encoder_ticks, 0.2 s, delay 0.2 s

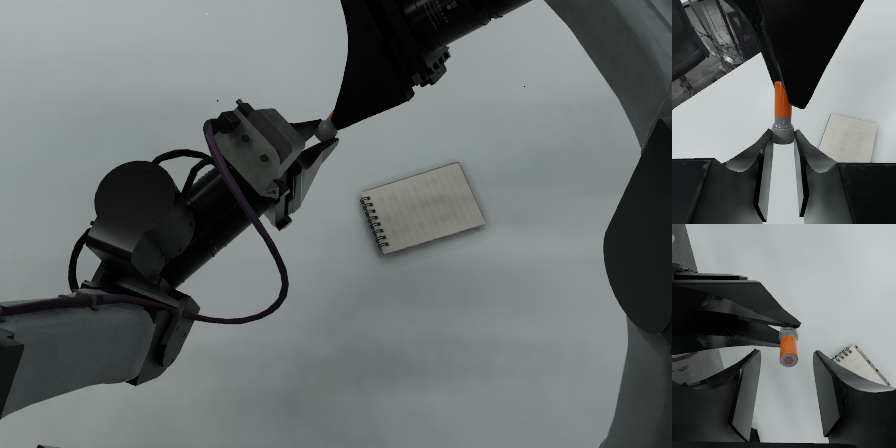R joints 15 117 107 -68 -54 -28, 352 1 186, -10 82 -57, 73 -33 -60, 47. L joints -21 86 19 70 25 11, 335 31 157, 69 -72 3, -71 -68 -19, 18. Camera 0 1 702, 41 2 -91, 1 -100 -2
2223,3379,3266,1275,1429,1725,47,1809,3031,2261,2840,2338,2168,18

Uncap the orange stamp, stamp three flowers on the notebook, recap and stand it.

2235,3368,3216,1335,1428,1744,46,1809,3031,2261,2840,2338,2168,0
